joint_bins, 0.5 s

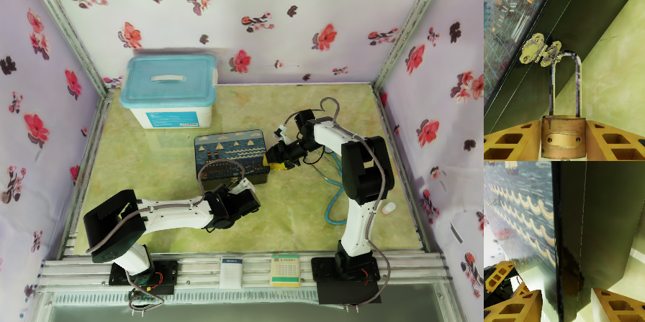R joints 13 114 77 -49 -53 5, 329 -89 79, -15 79 -60, 11 -59 -80, 34. L joints -66 92 49 -27 -38 -8, 229 55 64, 67 1 -74, -57 -63 -53, 29. Camera -152 11 960, 49 -1 -87, -2 -100 0

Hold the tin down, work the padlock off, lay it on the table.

128 128 128 128 128 128 91 130 124 123 133 130 138 0
